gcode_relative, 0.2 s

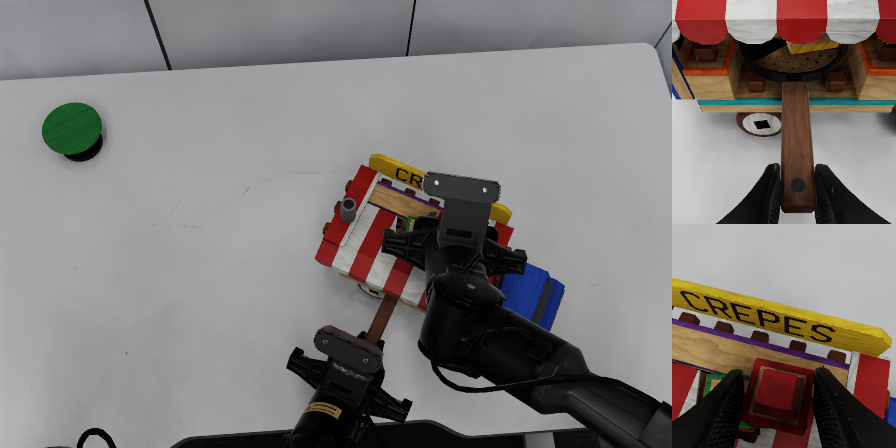R 331 -159 220, 69 -16 -71, -23 -97 -1, 36. L 228 -65 103, 72 -40 -57, -48 -88 0, 17. Camera 24 -13 940, 40 -2 -92, -6 -100 0

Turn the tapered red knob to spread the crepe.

T1 G91 G1 X8.6 Y0.0 Z-0.1 A0.0 B0.0 C0.0 S0.0
T2 G91 G1 X0.0 Y0.0 Z0.0 A0.0 B0.0 C0.0 S0.0
